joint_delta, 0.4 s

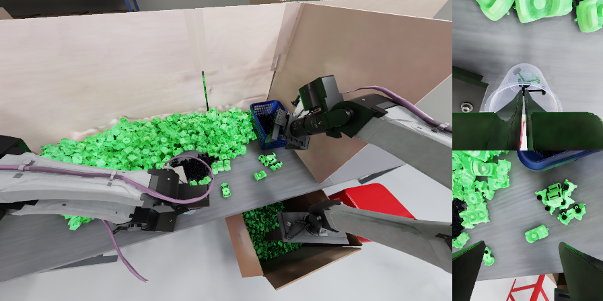R joints 22 65 61 -49 -1 33, 250 -184 199, 55 24 -80, -8 -94 -34, 87. L joints -81 70 35 -61 -21 -105, 52 164 44, 35 14 -93, 39 -92 1, 2. Camera -75 -1 569, 61 3 -79, 3 -100 -2

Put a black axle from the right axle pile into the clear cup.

R500500500500500500501 L501506495503500490511
